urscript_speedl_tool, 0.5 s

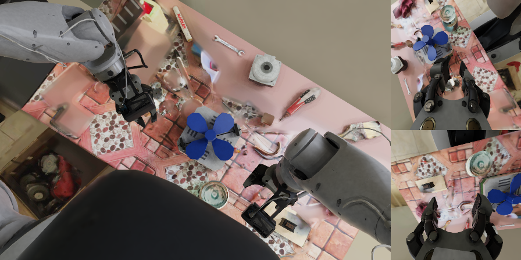R 161 920 -10, -24 93 -26, -74 0 68, 86. L -116 909 165, 45 65 -61, -85 13 -50, 20. Camera 1078, 0 99 15, 100 0 0

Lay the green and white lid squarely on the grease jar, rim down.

speedl(in_tool([0.000, 0.001, 0.000, 0.00, 0.00, 0.00]), a=5) # right
rq_move(71) # right
speedl(in_tool([0.000, 0.000, 0.000, 0.00, 0.00, 0.00]), a=5) # left
rq_move(211) # left
